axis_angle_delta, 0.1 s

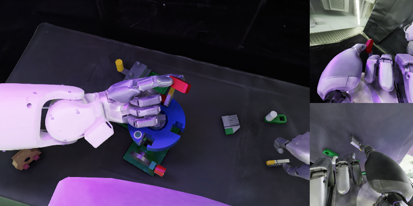R 411 -311 72, 0 1 -100, -95 -33 0, 30, tips -45 -74 199, -41 -111 199, -21 -75 99, -2 -79 92, 15 -87 82. L 415 22 367, 4 -79 61, 42 -54 -73, 20, tips -44 82 195, -43 112 197, -20 75 102, 0 77 96, 19 83 84. Camera 187 3 796, 38 9 -92, 24 -97 0

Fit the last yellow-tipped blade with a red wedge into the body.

right position: 0.0 0.0 -0.4; rotation: 0.56 -0.60 0.57 0.1; gripper: 2.8; thumb: 0.0 0.0 0.0; index: 0.0 0.1 0.0; little: 0.0 0.0 0.0
left position: 0.0 0.0 0.0; rotation: -0.89 -0.20 -0.41 0.1; gripper: 0.0; thumb: 0.0 0.0 0.0; index: 0.0 0.0 0.0; middle: 0.0 0.0 0.0; ring: 0.0 0.0 0.0
